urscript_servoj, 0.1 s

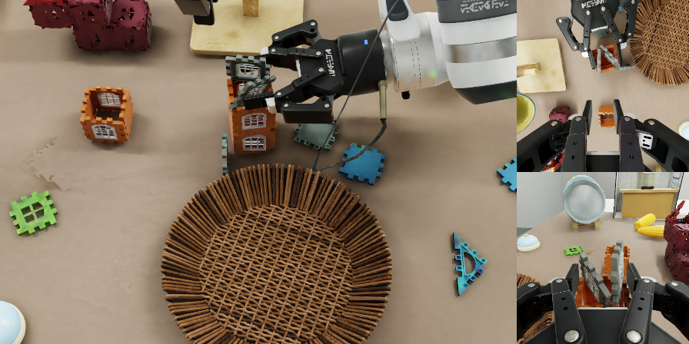R joints -1 32 20 -107 83 111 -136, 555 35 119, -13 98 -17, 99 13 0, 54. L joints -18 15 -14 -87 3 102 64, 565 81 246, 1 -4 -100, -100 9 -1, 30. Camera -7 2 867, 50 2 -86, 4 -100 0
servoj([-0.0261, 0.5568, 0.3404, -1.8629, 1.4455, 1.9348, -2.3734]) # right
rq_move(99) # right
servoj([-0.3191, 0.2584, -0.2499, -1.5099, 0.0517, 1.7736, 1.1236]) # left
rq_move(169) # left

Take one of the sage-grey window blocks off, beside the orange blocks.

rq_move(97) # right
servoj([-0.3499, 0.3065, -0.2495, -1.4294, 0.0901, 1.7120, 1.0565]) # left
rq_move(167) # left
